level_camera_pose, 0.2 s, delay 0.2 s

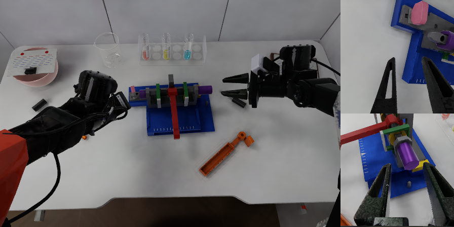R 156 553 368, -91 34 22, 23 -1 97, 35. L -139 584 321, 21 77 61, 84 -46 30, 29. Camera 696, 0 89 46, 100 0 0
R539638342409534522523499597035 L465646330521577561584454530029

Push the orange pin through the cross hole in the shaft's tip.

R539638342408534522523499597035 L462647329515581557596473513028
